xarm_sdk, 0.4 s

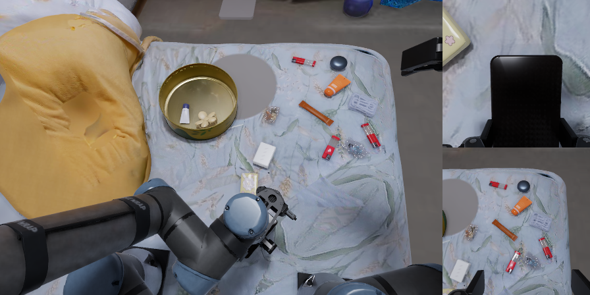R 371 -308 448, 50 1 -87, 2 -100 0, 88. L 152 -54 30, 4 -7 -100, -60 -80 3, 67. Camera 52 -32 777, 43 12 -90, 12 -99 -7
right.set_servo_cartesian([371.3, -308.4, 447.9, -179.9, -29.7, 1.0])
right.set_gripper_position(850)
left.set_servo_cartesian([152.2, -54.3, 30.3, 178.0, -4.2, -36.9])
left.set_gripper_position(653)

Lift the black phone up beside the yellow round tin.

left.set_servo_cartesian([153.1, -54.2, 36.7, 178.2, -4.3, -37.0])
left.set_gripper_position(271)
